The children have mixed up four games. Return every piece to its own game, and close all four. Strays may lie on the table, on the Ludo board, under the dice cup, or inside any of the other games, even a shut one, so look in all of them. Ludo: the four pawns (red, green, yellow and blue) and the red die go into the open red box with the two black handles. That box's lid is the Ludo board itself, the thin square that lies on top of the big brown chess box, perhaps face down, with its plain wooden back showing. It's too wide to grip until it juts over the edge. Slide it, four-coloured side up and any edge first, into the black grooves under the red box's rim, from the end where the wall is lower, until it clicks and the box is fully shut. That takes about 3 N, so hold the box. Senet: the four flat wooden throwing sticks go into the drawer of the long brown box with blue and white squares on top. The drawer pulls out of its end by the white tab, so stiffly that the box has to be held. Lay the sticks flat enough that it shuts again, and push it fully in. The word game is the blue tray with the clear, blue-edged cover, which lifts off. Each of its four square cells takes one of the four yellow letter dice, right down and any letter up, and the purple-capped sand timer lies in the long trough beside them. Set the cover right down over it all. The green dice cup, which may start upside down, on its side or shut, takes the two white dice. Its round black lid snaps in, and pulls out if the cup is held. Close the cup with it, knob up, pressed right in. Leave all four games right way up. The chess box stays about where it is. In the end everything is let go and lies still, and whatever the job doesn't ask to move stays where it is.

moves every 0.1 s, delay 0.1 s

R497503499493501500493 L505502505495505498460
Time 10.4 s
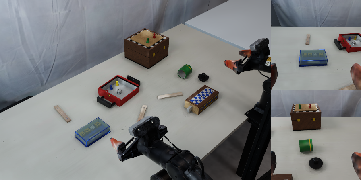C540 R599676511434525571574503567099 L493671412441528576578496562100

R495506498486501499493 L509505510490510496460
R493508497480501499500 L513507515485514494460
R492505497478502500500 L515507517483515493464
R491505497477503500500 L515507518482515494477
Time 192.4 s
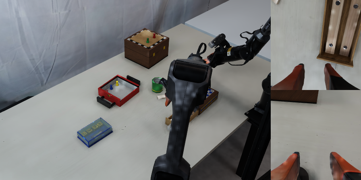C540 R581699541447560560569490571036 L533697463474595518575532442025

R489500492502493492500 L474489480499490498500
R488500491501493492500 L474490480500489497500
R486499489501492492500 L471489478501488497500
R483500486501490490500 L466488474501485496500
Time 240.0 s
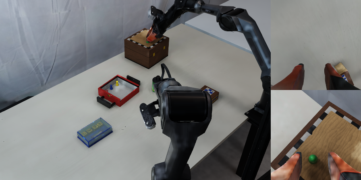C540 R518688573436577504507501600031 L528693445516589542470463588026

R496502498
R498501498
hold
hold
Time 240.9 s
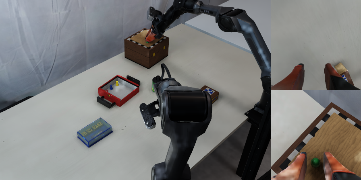C540 R517689572436577503506501600013 L528693445516589542470463588026

hold
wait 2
R500488499
R500476498
R494479484498498499500
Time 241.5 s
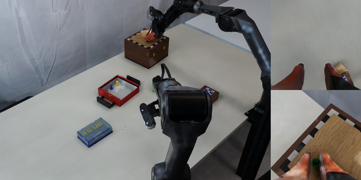C540 R516688573436576504506501600008 L528693445516589542470463588026

R489489470498497498500
R487497466498496498500
R485505463498495498500
R485509464499496499500
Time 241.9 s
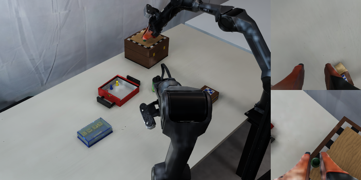C540 R512683564436577499502503600008 L528693445516589542470463588026

R484511463499496499500
R489507475
R488507474500497500500
R486508469500496500500
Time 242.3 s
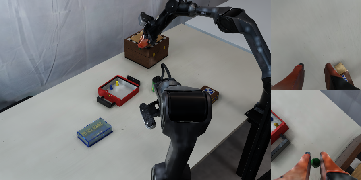C540 R507687553437578496498504600008 L528693445516589542470463588026

R484511466500496500500
R488508474500497500500
R488508472500496500500
R486509470500496501500
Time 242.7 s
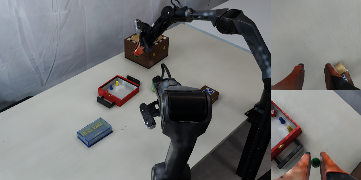C540 R502691543438578493494505600008 L528693445516589542470463588026

R484512466501496501500
R488509474501497501500
R488509472501496500500
R487511470501496500500
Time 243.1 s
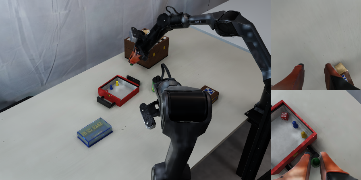C540 R497695533438577490490504599008 L528693445516589542470463588026

R485515467501496500500
R489513475500497500500
R489517473500496500500
R488520471500496500500
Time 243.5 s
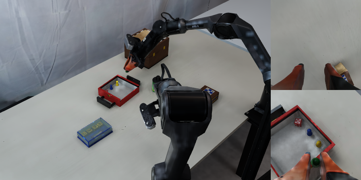C540 R492697524437577488485503599008 L528693445516589542470463588026

R486523469501496500500
R490519475501497499500
R492520478501497499500
R494520483
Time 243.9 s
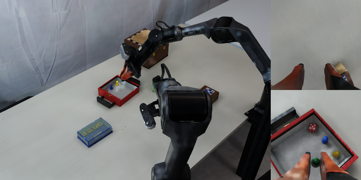C540 R487703515437576486481502598008 L528693445516589542470463588026

R495521487500498499500
R496520488
R498515492
R499512496
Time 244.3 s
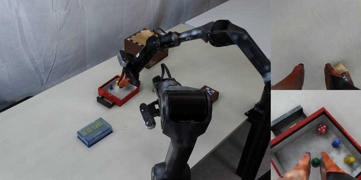C540 R485708511437577486479502598008 L528693445516589542470463588026

R500512498
R500513499
R501514499
R502514498
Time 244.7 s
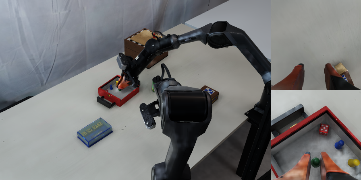C540 R485710510437576486479502598008 L528693445516589542470463588026

R502514498
R502513498
R502510499
R502508499
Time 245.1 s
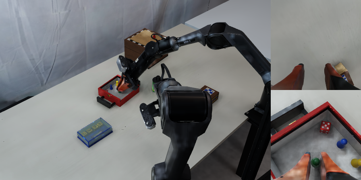C540 R484713510437576486479502598008 L528693445516589542470463588026

R502506499
R502505499
R502505499
R502505499
R502504499
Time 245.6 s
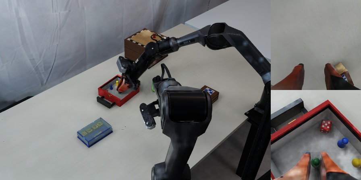C540 R485714510437577485479502598008 L528693445516589542470463588026

R502503499
hold
hold
hold
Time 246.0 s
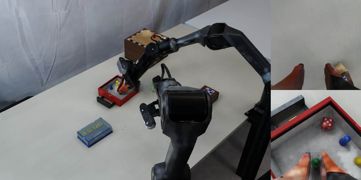C540 R485715510438577485479502598008 L528693445516589542470463588026

hold
R500499500501500501514
R500499500501500501514
R499499500500500500509
R499497500
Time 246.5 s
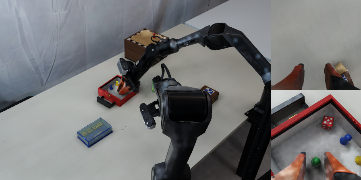C540 R485716510438577486479501598020 L528693445516589542470463588026

R499497500
R499497500
R502485502
R506474503
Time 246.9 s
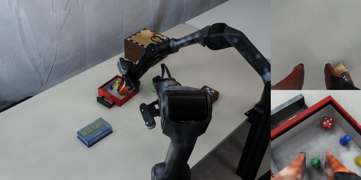C540 R485715510438577486479502598021 L528693445516589542470463588026

R512465511500502500507
R517461520500504500507
R522470531500507499500
R526479537499509498500
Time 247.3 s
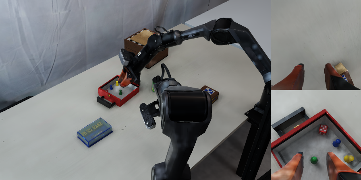C540 R487703512437576487480501598027 L528693445516589542470463588026

R527485538499509497500
R527487537499509497500
R527486538499509498500
R527487537499509498500
